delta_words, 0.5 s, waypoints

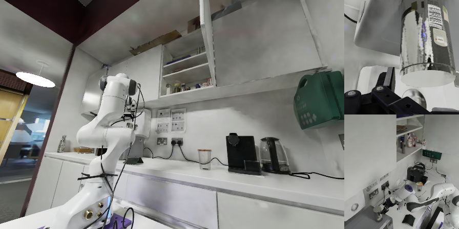R -486 -251 1282, 0 75 66, -100 -1 1, 87. Camera 545, -1 -26 96, 100 -4 0

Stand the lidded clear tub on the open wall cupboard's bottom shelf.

R left 1 up 13 near 53 tipnear 1 tipright 1
